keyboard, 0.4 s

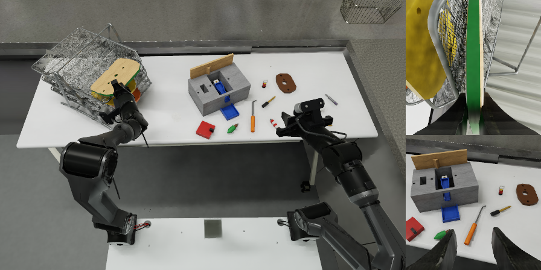R 265 608 409, -23 48 85, 97 0 26, 33. L -285 698 580, -40 21 89, -22 -97 13, 12. Camera 895, 1 87 49, 100 -1 0

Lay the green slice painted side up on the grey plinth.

R> a45 f8 w22 k6 j9 L> r9 x10
